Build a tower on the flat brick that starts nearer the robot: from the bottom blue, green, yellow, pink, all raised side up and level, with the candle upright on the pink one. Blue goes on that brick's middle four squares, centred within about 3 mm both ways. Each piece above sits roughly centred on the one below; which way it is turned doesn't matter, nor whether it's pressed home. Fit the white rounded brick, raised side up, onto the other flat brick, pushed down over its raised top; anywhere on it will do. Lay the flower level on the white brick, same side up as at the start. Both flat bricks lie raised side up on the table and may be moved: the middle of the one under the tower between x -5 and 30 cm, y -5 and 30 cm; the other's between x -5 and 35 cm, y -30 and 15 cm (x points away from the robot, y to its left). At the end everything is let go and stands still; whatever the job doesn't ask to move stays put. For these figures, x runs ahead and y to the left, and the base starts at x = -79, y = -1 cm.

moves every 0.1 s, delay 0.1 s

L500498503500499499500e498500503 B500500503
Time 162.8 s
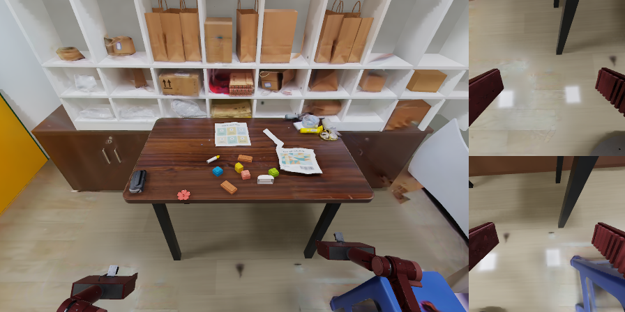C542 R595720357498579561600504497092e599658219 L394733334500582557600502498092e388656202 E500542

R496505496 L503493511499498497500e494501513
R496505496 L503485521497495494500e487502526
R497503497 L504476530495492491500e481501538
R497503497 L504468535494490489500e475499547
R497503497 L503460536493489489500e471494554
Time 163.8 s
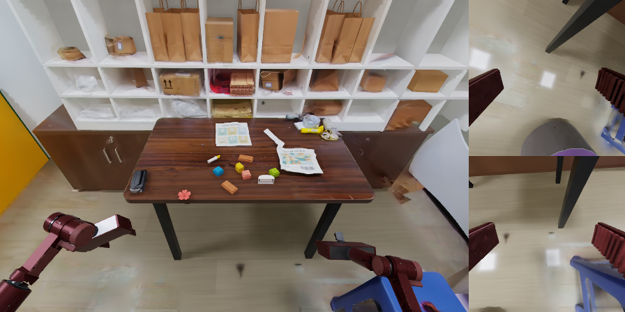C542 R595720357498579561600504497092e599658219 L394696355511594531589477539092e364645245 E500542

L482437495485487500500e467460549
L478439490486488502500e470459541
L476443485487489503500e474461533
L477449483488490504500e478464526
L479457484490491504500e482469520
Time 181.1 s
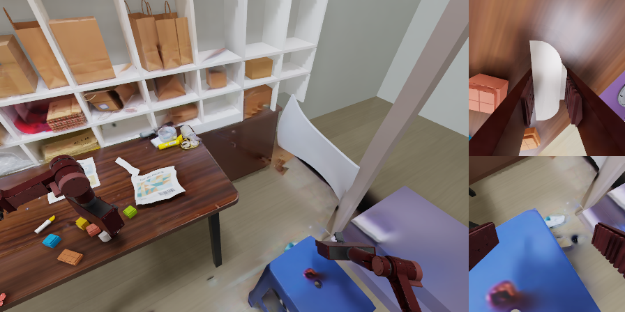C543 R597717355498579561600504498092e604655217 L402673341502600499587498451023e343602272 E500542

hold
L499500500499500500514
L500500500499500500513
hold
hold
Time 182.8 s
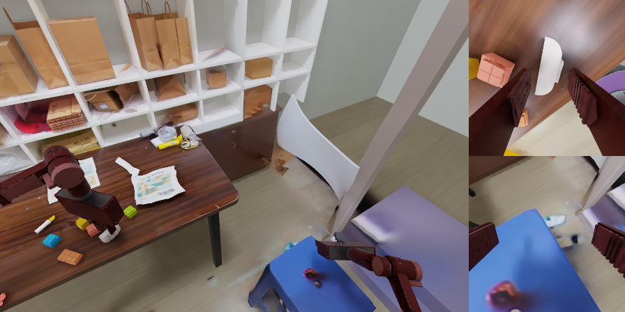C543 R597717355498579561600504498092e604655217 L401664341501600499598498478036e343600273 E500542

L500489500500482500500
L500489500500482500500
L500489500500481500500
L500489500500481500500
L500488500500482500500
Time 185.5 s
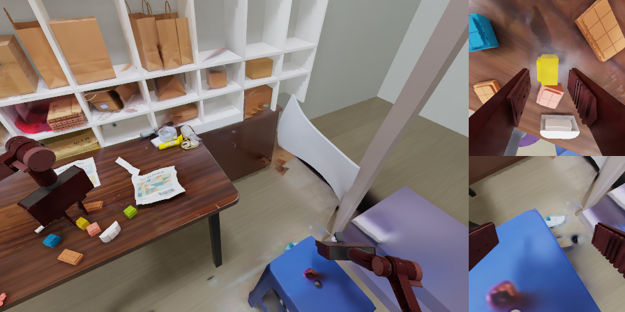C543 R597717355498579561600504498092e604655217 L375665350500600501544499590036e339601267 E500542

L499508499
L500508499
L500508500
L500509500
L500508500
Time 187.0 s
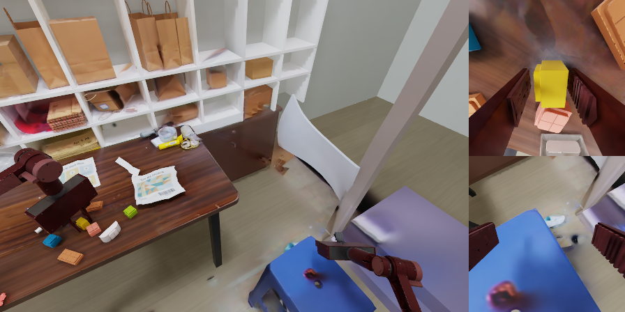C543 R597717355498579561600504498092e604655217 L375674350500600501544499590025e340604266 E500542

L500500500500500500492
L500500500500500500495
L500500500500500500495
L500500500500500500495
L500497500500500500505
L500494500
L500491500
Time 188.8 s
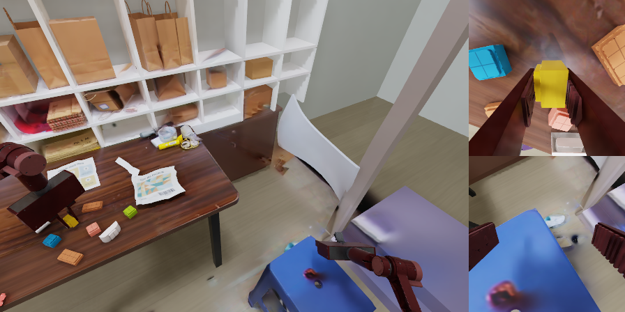C543 R597717355498579561600504498092e604655217 L367669349500600501544499590023e337601264 E500542

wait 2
L500505500
L500510500
L500511499
L500510499
L500508500
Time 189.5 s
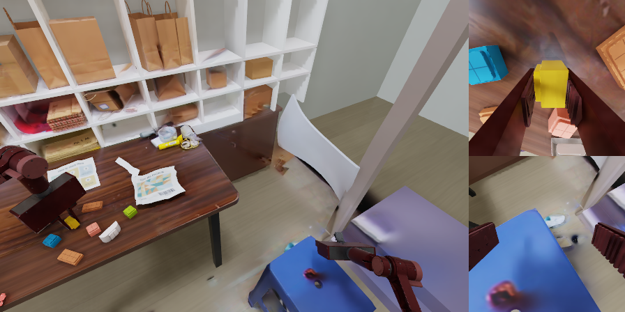C543 R597717355498579561600504498092e604655217 L367672349500600501544499590023e337602263 E500542

L500506500
L500503500
hold
L500500500500500500514
L500500500500500500513
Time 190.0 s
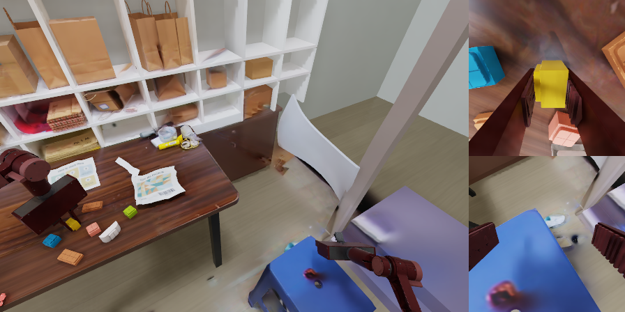C543 R597717355498579561600504498092e604655217 L367674349500600501544499590031e337603263 E500542

hold
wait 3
L500497500
L500494500
L500492500
L500490500
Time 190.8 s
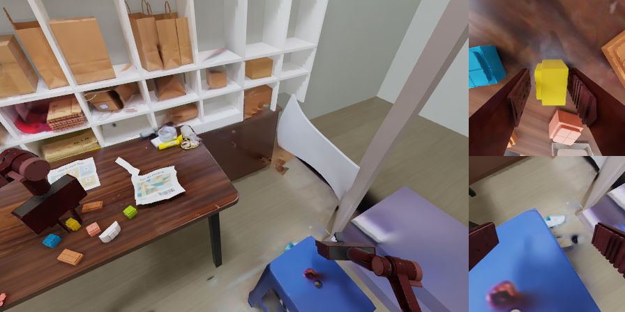C543 R597717355498579561600504498092e604655217 L367672349500600501544499590036e337602263 E500542

L500489500500500500509
L500489501500500500509
L500489501
L500489500
L500489500
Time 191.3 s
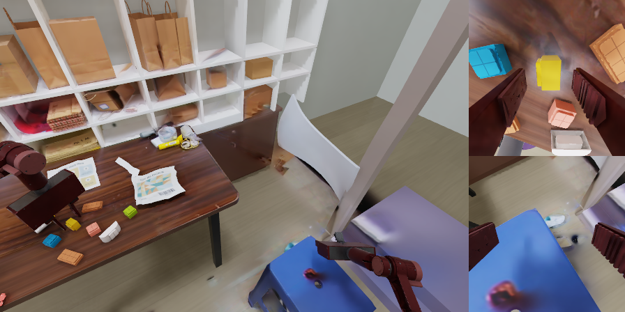C543 R597717355498579561600504498092e604655217 L367667349500600500545500590044e337601264 E500542

L500489500
L500493500
L500498500
hold
hold
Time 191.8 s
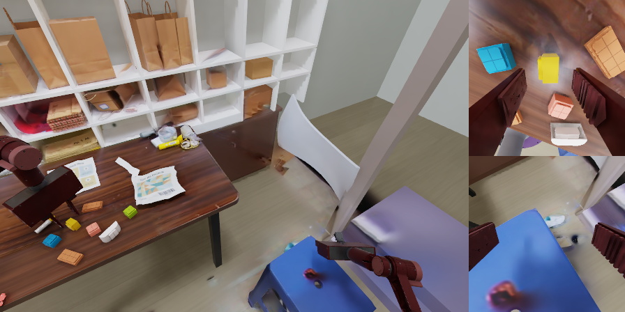C543 R597717355498579561600504498092e604655217 L367664349500600501544499590044e334600262 E500542

L489501487500494500500e490500486
L469503461500485500500e474497459
L465503454499484500500e471494453
L480502474499493500500e485496474
L496501494
hold
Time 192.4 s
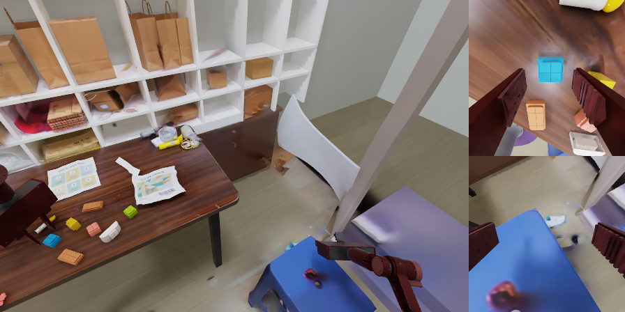C543 R597717355498579561600504498092e604655217 L356665336500600500528500596044e327598250 E500542

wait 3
L500505501
L500510501
L501512501
L500512501
L500511500
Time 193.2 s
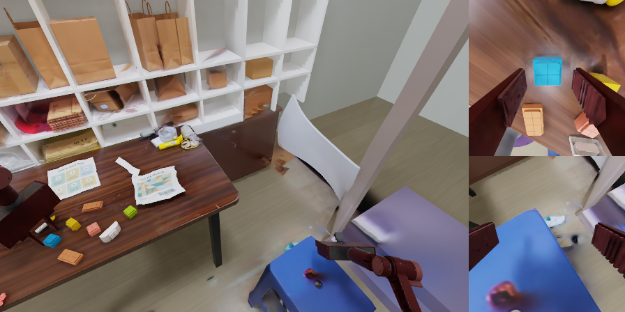C543 R597717355498579561600504498092e604655217 L357669336501600500528500596044e328599250 E500542

L500510500
L500509500
L501509500
L501507500
L500505500
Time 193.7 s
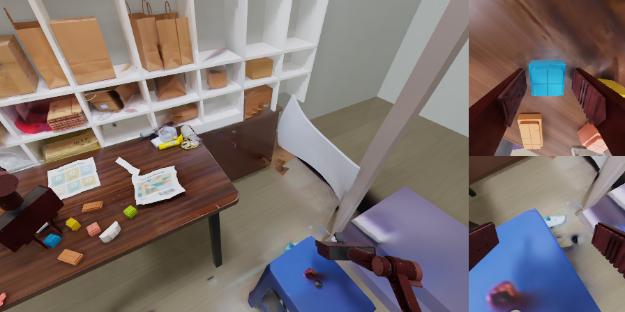C543 R597717355498579561600504498092e604655217 L357673336501600500528500596044e328601250 E500542

L500503500
hold
L500501500500499500481
L500500500500499500481
L500500500500500500493
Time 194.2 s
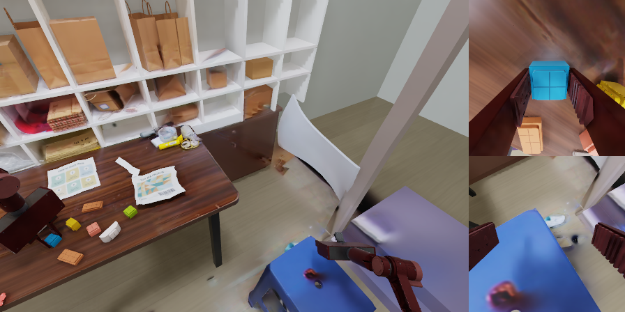C543 R597717355498579561600504498092e604655217 L357674336501600500528500596031e329601250 E500542

L500500500500500500495
L500500500500500500495
L500500500500500500495
L500497500500500500505
L500494501
L501492500
L503490499
L506492498499500502500
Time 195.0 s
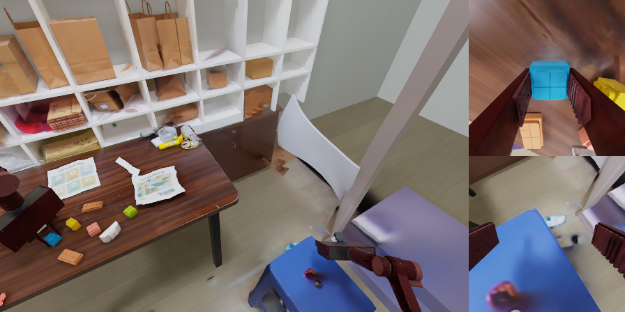C543 R597717355498579561600504498092e604655217 L358671336500600500528500596031e329601251 E500542

L509495497499500503500
L510497497499500503500
L510497497498500503500
L510497497498500503500
L511497497498500504500
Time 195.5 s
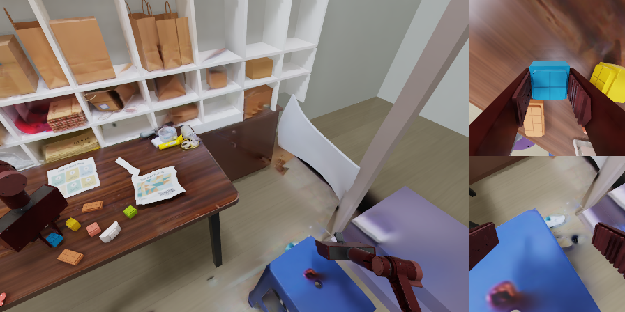C543 R597717355498579561600504498092e604655217 L362669334495600497527504596031e330601253 E500542

L511497497498501504500
L511497497499501503500
L510498497499500503500
L510498497498500503500
L511498497498500503500
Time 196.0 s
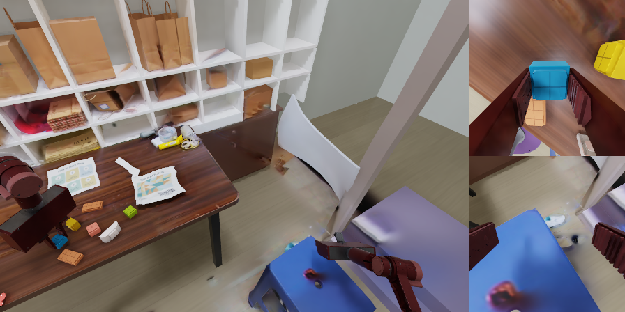C543 R597717355498579561600504498092e604655217 L367668332489599494527509596031e333602258 E500542

L511498496498500503500
L511498496498500503500
L511498497498500504500
L510498497498501504500
L510498497498501503500
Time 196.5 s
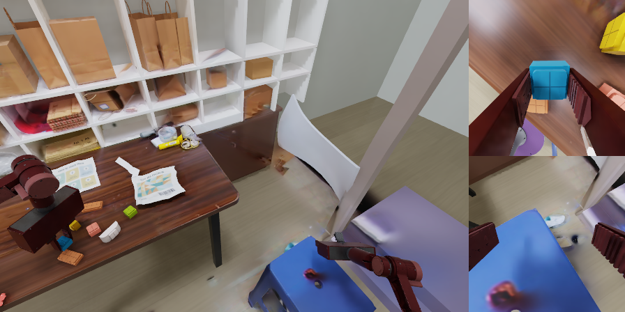C543 R597717355498579561600504498092e604655217 L373667330482598490526515595031e337603262 E500542

L506498498
L507499498500500502500
L508499497499500502500
L507499498
L506499499499500502500
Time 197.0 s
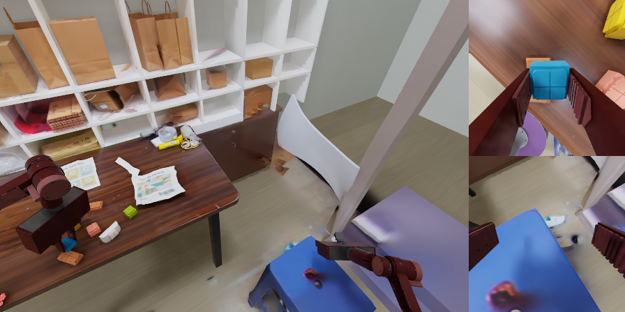C543 R597717355498579561600504498092e604655217 L376666329479597488526517595031e339604265 E500542

L506500498
L506500498499500502500
L504500499
L504500499499500501500
L504500498499500502500
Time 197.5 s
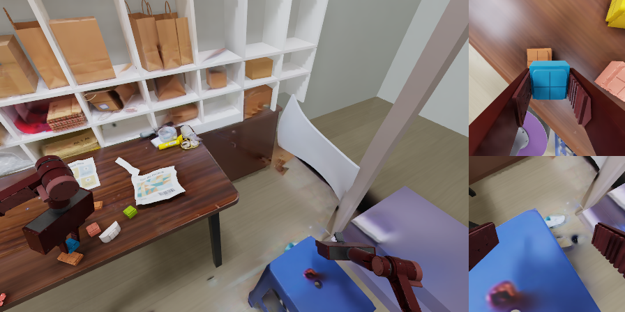C543 R597717355498579561600504498092e604655217 L379666328476596486525520595031e342604268 E500542

L505500498
L504500498
L504500499499500501500
L502500499
L501501499
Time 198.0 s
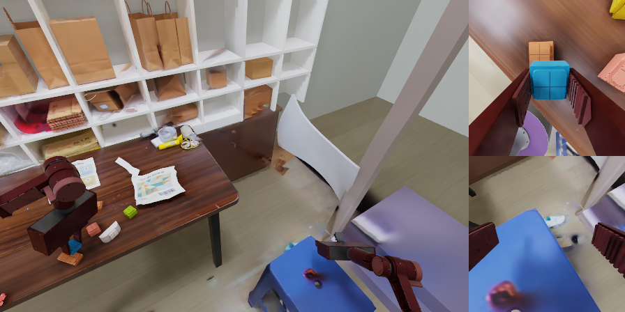C543 R597717355498579561600504498092e604655217 L381666327474595485524521595031e343605269 E500542

L500502498501500499500
L500502498
L500502498
L500502498501500499500
L499501498
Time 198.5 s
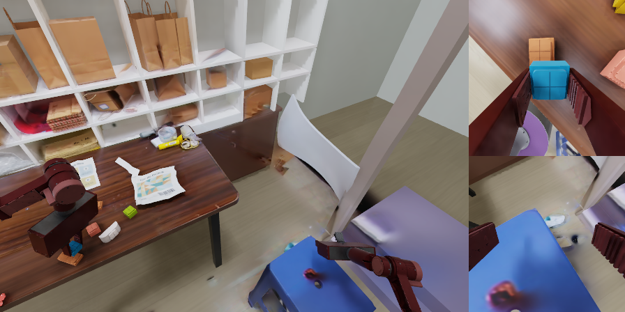C543 R597717355498579561600504498092e604655217 L381667326475596487525520595031e343605268 E500542

L499501498500500499500
hold
L499501500500500499500
L498502499
L498502499501500499500
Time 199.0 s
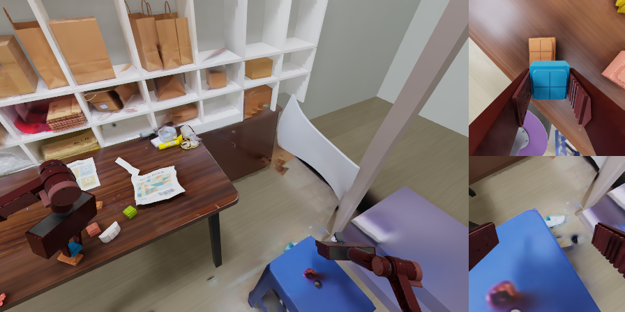C543 R597717355498579561600504498092e604655217 L381668326476596487525519595031e341605267 E500542

L499502499
L498501499
hold
hold
hold
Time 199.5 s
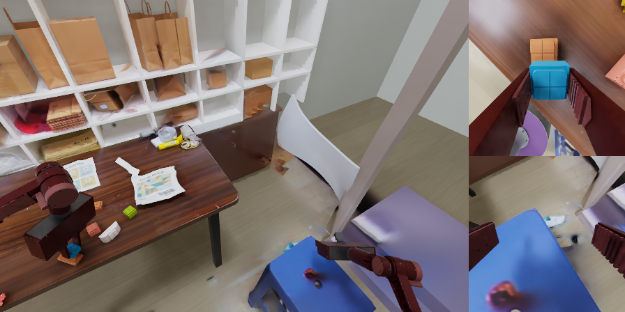C543 R597717355498579561600504498092e604655217 L380668325477597487525518595031e340605265 E500542

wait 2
L499501498501500499500
L497502497501500498500
L496503497
L497502498500500499500
L498502499501500498500
L498502499
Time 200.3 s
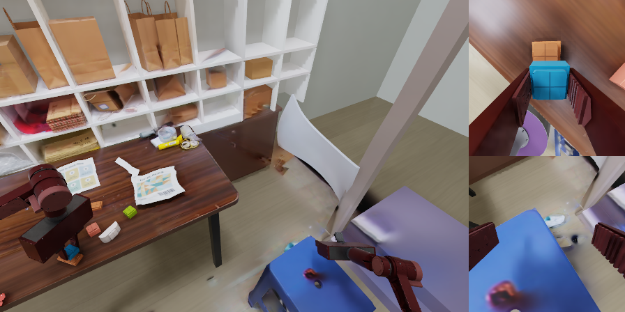C543 R597717355498579561600504498092e604655217 L379669324480597489526516595031e338605262 E500542

L497502498
L499501499
L499501499501500499500
L498501499501500498500
L497501498
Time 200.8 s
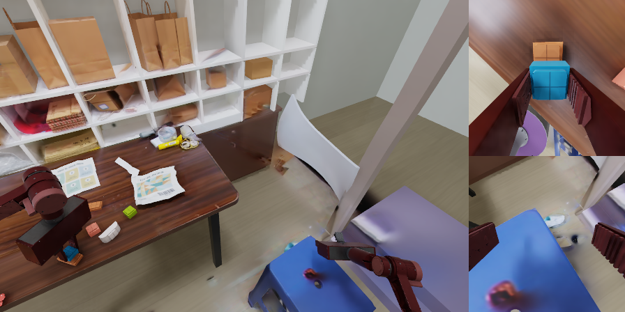C543 R597717355498579561600504498092e604655217 L378670324482598490526514596031e337605260 E500542

L498500499501500499500
L499500499501500498500
L498500499501500497500
L498500499501500497500
L498501499502500496500
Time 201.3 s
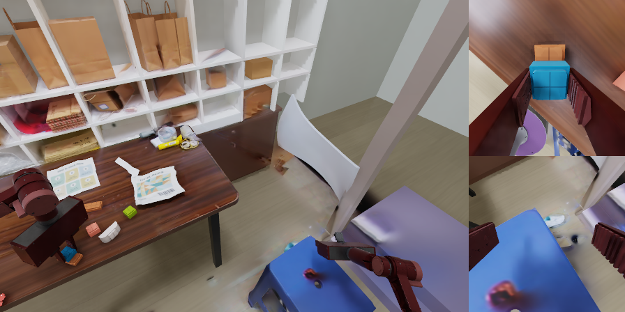C543 R597717355498579561600504498092e604655217 L377670323486599492526512596031e334605256 E500542

L499502499503500494500
L499502498504499493500
L499501499502499496500
L498501499502500497500
L499501500503500495500
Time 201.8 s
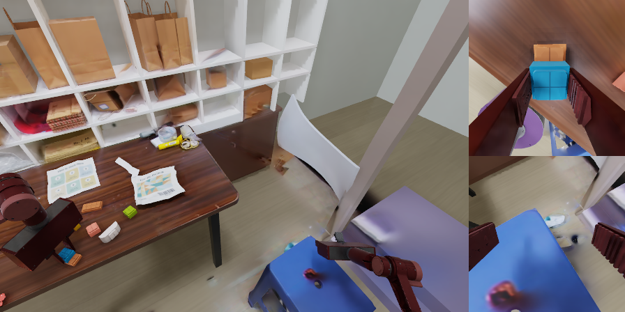C543 R597717355498579561600504498092e604655217 L377671323495600498527504596031e330604250 E500542

L499502499502500495500
L499501499
hold
hold
hold
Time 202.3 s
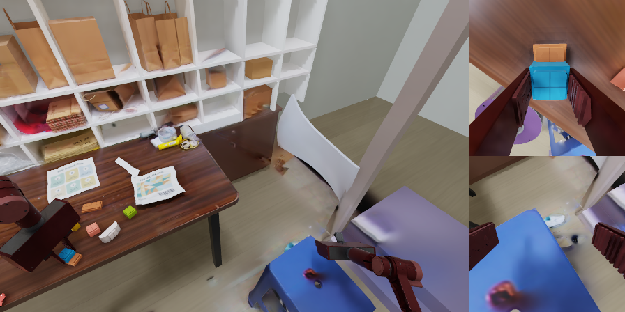C543 R597717355498579561600504498092e604655217 L376671323499600499527501596031e329603247 E500542

L500501500501500500500
L500501500502499499500
L498500501
L497500503
L496500504
L494500505
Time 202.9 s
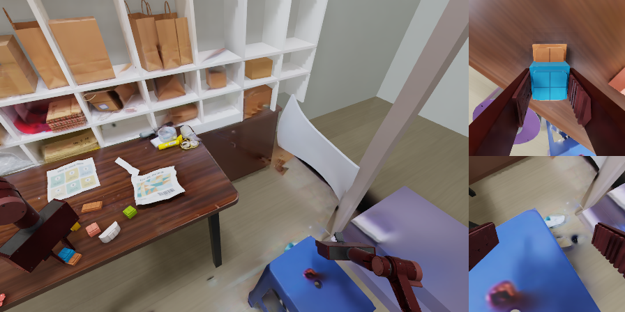C543 R597717355498579561600504498092e604655217 L375672324500600500527500596031e328603246 E500542

L494500505
L494500505
L496500504
L497500503
L499501502
